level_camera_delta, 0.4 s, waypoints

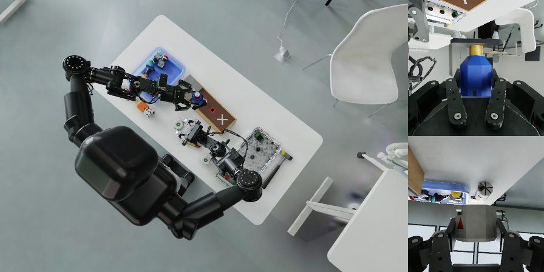R -117 1166 264, -68 51 52, -57 7 -82, 49. L -28 1048 357, 94 34 -8, 8 1 100, 50. Camera 1316, 0 98 18, 100 0 0

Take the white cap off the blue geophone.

R494566509496501504457 L500500500500500500458
